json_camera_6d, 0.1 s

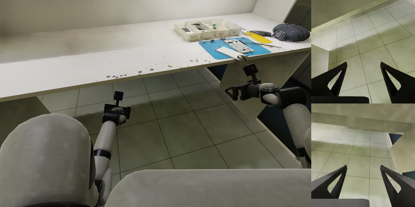R 385 -74 676, -27 -19 94, 93 -30 21, 89. L -214 38 808, -13 -10 99, 98 14 14, 89. Base. Camera 317, 0 -69 -72
{"right": {"position": [0.385, -0.074, 0.676], "rotation": [-0.244, -0.935, -0.258, 0.931, -0.300, 0.207], "gripper": 0.089}, "left": {"position": [-0.214, 0.038, 0.808], "rotation": [0.149, -0.986, -0.076, 0.981, 0.137, 0.139], "gripper": 0.089}, "base": [0.000, 0.000, 0.000]}

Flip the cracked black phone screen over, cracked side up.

{"right": {"position": [0.399, -0.096, 0.643], "rotation": [-0.253, -0.922, -0.294, 0.897, -0.337, 0.286], "gripper": 0.089}, "left": {"position": [-0.214, 0.038, 0.808], "rotation": [0.148, -0.986, -0.076, 0.981, 0.137, 0.139], "gripper": 0.089}, "base": [0.000, 0.000, 0.000]}
